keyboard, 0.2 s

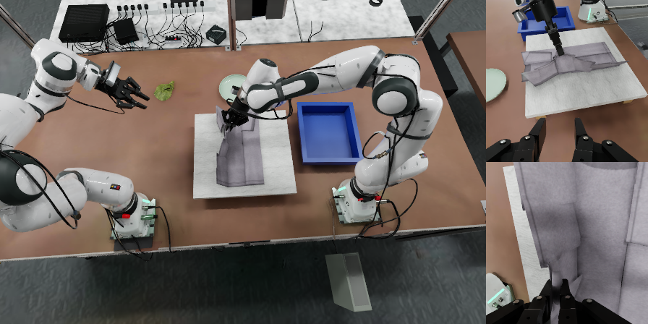R -67 995 575, -43 86 -27, 89 45 3, 12. L -397 836 599, 72 69 -10, -14 0 -99, 37. Camera 1193, 0 93 38, 100 0 0

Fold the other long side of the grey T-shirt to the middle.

R> d15 f15 w1 j4 x12 L> x1
